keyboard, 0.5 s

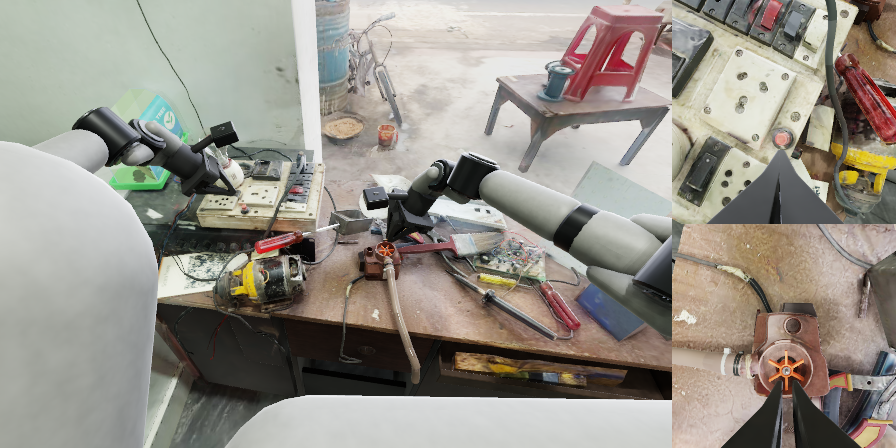R 124 528 489, -37 93 -5, -16 0 99, 6. L -212 429 522, 55 81 22, 37 0 -93, 0. Base. Camera 639, 0 71 71, 100 -1 0

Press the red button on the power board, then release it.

R> a4 f8 s2 x1 L> d16 f21 w5
